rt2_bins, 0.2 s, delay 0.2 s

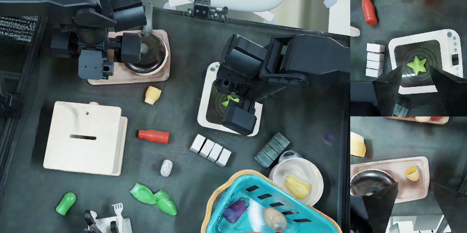R -129 -218 99, -4 -11 -99, 8 -99 11, 58. L -67 104 95, 2 -26 -96, -97 23 -9, 46. Camera 147 -3 768, -23 -3 -97, -13 99 0

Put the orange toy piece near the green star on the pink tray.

0 149 172 117 138 124 101 82 128 128 128 128 128 128 118
